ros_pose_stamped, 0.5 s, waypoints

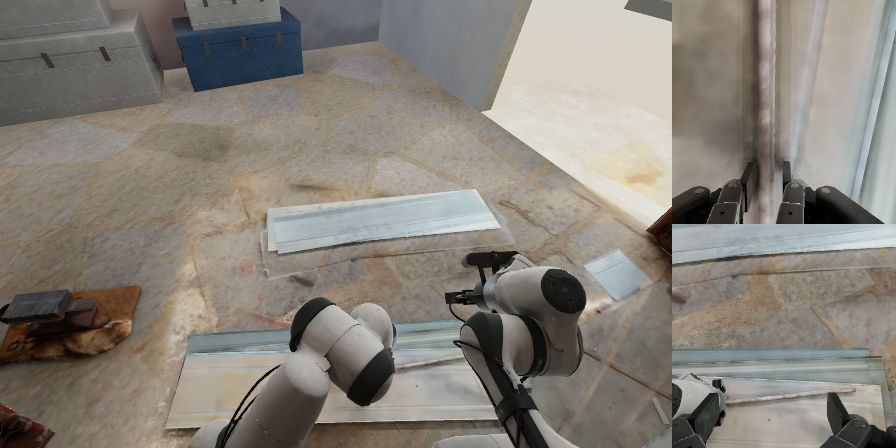R 350 -303 553, 47 0 -88, 0 -100 0, 89. L 346 -105 42, 0 0 -100, 100 10 0, 27. Camera -51 62 1292, 68 -4 -73, -6 -100 0
right_pose: {position: {x: 0.3504, y: -0.3032, z: 0.5529}, orientation: {x: -0.970, y: 0.002, z: -0.245, w: 0.000}}
right_gripper: {position: 0.0892}
left_pose: {position: {x: 0.3460, y: -0.1046, z: 0.0415}, orientation: {x: -0.672, y: -0.741, z: -0.001, w: 0.001}}
left_gripper: {position: 0.0270}

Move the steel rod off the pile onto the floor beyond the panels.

left_pose: {position: {x: 0.3455, y: -0.1056, z: 0.0399}, orientation: {x: -0.673, y: -0.740, z: -0.001, w: 0.001}}
left_gripper: {position: 0.0000}
